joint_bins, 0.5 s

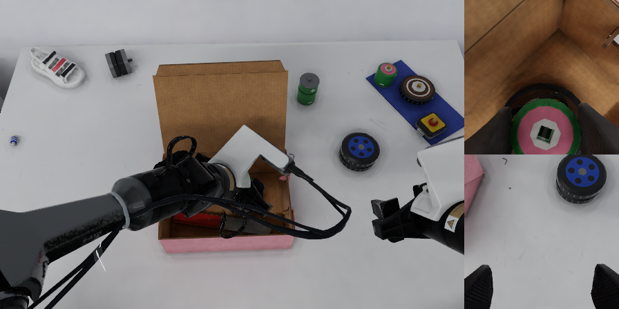R joints 19 54 -36 0 38 -1, 233 -218 167, 57 18 -80, 31 -95 1, 59. L joints -46 104 -62 4 21 -11, 309 -5 61, 39 -33 -86, -64 -77 0, 38. Camera 5 1 706, 49 2 -87, 1 -100 -2

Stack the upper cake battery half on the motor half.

128 128 128 128 128 128 170 128 122 127 127 135 129 0
